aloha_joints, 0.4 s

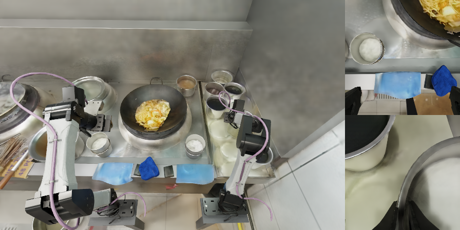R joints -16 119 76 -7 2 -7, 502 -411 127, 61 -22 -76, -21 -97 11, 9. L joints 12 74 90 -79 7 12, 276 299 366, 46 -2 -89, -3 -100 1, 90. Camera -128 -9 917, 64 -2 -77, -2 -100 1
[0.210, 1.299, 1.573, -1.377, 0.116, 0.212, 1.00, -0.279, 2.072, 1.321, -0.114, 0.038, -0.123, 0.10]

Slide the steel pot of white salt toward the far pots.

[0.210, 1.299, 1.573, -1.377, 0.116, 0.212, 1.00, -0.213, 2.045, 1.281, -0.109, 0.050, -0.070, 0.00]
